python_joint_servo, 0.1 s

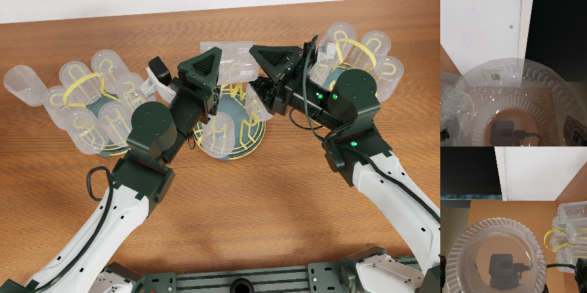R joints 15 76 47 27 -35 89, 369 -43 329, 63 77 -3, -1 -2 -100, 93. L joints -29 73 46 27 6 -90, 369 28 338, 82 -57 1, -1 0 100, 77. Camera 15 32 903, 34 0 -94, -6 -100 -2
right.servo_j([0.267, 1.331, 0.824, 0.473, -0.617, 1.558])
right.gripper.move(0.093)
left.servo_j([-0.498, 1.278, 0.799, 0.478, 0.108, -1.571])
left.gripper.move(0.077)

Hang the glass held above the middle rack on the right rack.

right.servo_j([0.291, 1.370, 0.859, 0.514, -0.593, 1.581])
left.servo_j([-0.504, 1.282, 0.797, 0.480, 0.091, -1.573])
left.gripper.move(0.036)
